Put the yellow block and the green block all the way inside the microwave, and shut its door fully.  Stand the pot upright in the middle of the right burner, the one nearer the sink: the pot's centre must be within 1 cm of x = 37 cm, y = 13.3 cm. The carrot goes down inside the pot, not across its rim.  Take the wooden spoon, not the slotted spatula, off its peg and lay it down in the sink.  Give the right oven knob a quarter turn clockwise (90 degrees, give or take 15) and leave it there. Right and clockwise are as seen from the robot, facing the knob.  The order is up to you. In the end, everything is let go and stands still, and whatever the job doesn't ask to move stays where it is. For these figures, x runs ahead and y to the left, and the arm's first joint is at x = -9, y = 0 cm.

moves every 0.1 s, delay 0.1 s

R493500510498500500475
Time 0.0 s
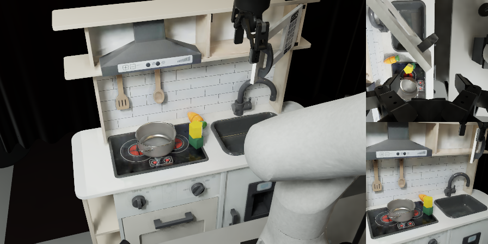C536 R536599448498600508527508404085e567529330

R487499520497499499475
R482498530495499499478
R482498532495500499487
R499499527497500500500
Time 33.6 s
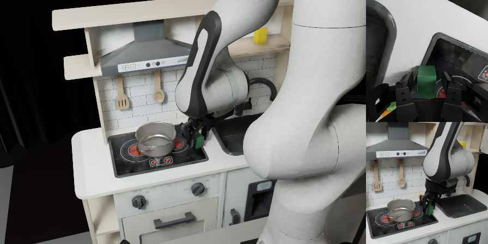C536 R510680467492599511422501437045e544527406

R499505502500500500460
R499503502500500500460
R500500502500500500460
R500500501500500500467
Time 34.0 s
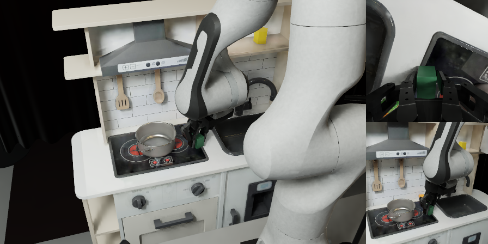C536 R510681467492599511422501437025e544528407

R501501501500500500475
R500501501500500500475
R500486501501498498475
R500472500501496496490
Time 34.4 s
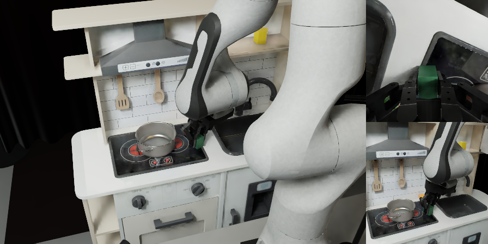C536 R510681468492599511423501436025e545526403

R502454498502492491490
R504449494502489488490
R505454494503487486490
R505459494503487486490
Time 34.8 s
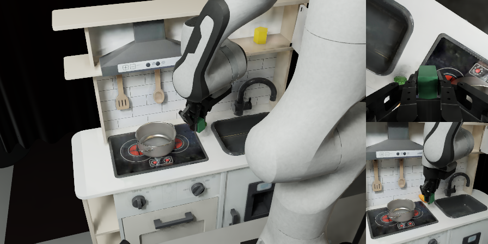C536 R511661466505599515435515425025e548520387

R504463494503487486490
R503461494503487487490
R503460494502486487490
R504461494502486487490
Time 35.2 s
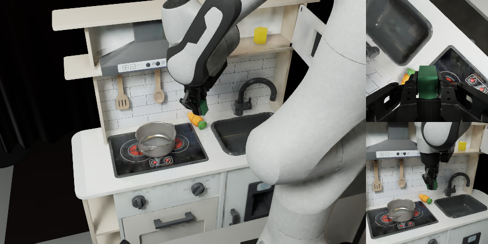C536 R513645464521595522456529415025e552518371

R504462495503487486490
R503462495503486486490
R505465496503486486490
R506468498503487487490
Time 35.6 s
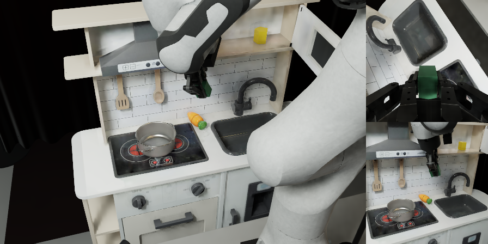C536 R514629463534589531482539410025e555518359

R509475501503486487490
R509479503502486487490
R511485506503486487490
R511489507503486487490
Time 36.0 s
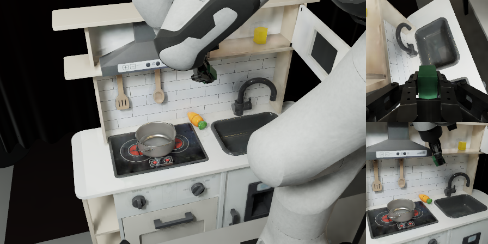C536 R517620464542581541505543410025e557519353

R513493509503486487490
R514495510503486487490
R513496511503486487490
R512496510503486488490
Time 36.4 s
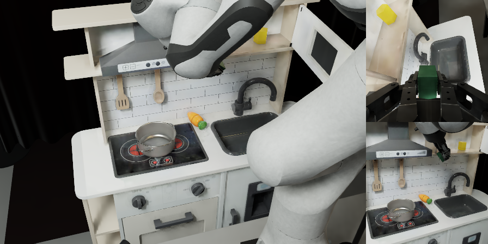C536 R523617468548568555535542417025e558520350

R512495510503486488490
R513495511503485487490
R513497510503485487490
R512497510503486488490
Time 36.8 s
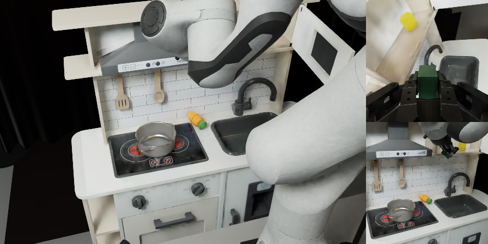C536 R528614473547556568560536428025e558521347

R513496510503486488490
R512496510503485487490
R513496510502485487490
R513496510502486487490
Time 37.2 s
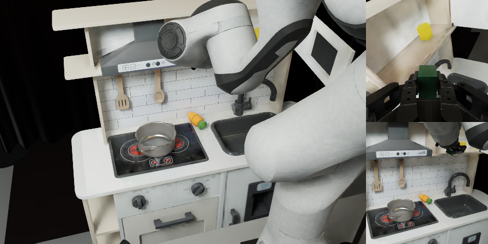C536 R533612477542544579579524444025e557522344

R513495511503486488490
R512496510503485488490
R513497510503485488490
R513496511502486488490
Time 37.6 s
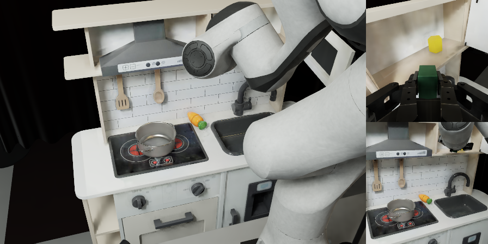C536 R539610482532534589592509463025e557522343

R510498516502489491490
R507500521501492494490
R503502525500495497490
R502502525
